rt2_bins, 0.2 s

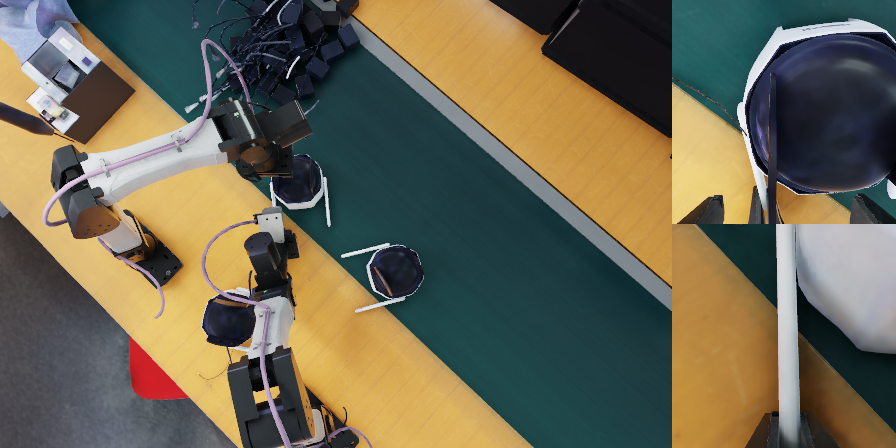R 248 91 20, 46 54 -70, 77 -64 0, 7. L 339 153 153, 5 -1 -100, 68 -73 4, 46. Camera 277 -105 983, 7 10 -99, 68 -73 -2

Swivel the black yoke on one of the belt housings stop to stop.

0 128 128 128 128 128 128 241 128 128 125 129 129 129 187
